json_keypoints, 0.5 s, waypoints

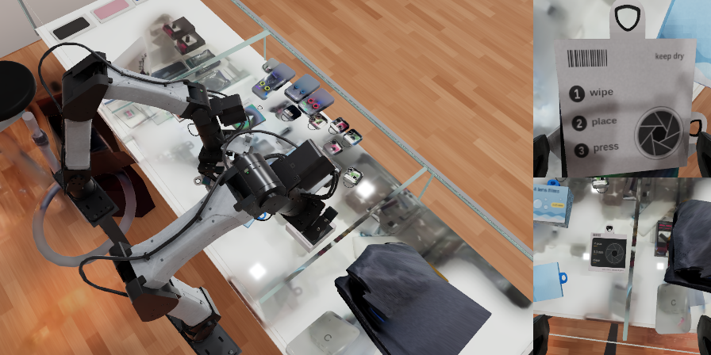R 279 -288 312, 48 1 -88, 3 -100 0, 98. L 318 30 47, 3 -26 -97, -82 -56 12, 98. Camera -52 -538 1099, 35 38 -86, 73 -68 0
{"right": {"points": [222.3, -289.5, 417.3, 277.6, -228.9, 311.6, 281.0, -347.1, 311.8]}, "left": {"points": [313.5, 61.0, 162.6, 269.1, -2.7, 53.7, 366.1, 63.3, 39.7]}}

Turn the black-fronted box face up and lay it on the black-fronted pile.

{"left": {"points": [301.6, 47.4, 155.4, 262.9, -8.2, 40.1, 360.1, 58.8, 35.7]}}
